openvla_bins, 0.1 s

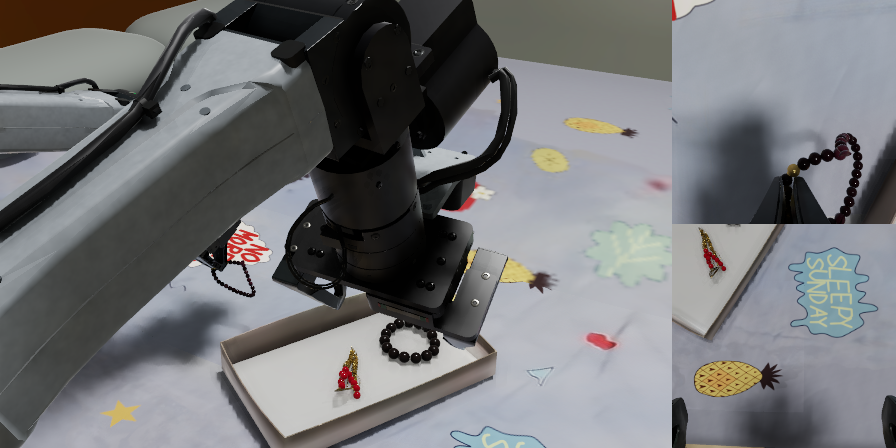R 45 64 503, 19 58 79, 89 24 -39, 97. L -157 48 904, 21 64 74, 84 26 -47, 6. Camera 852, 0 -87 -49

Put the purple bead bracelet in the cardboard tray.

128 128 128 128 128 128 255 140 136 112 128 137 133 0
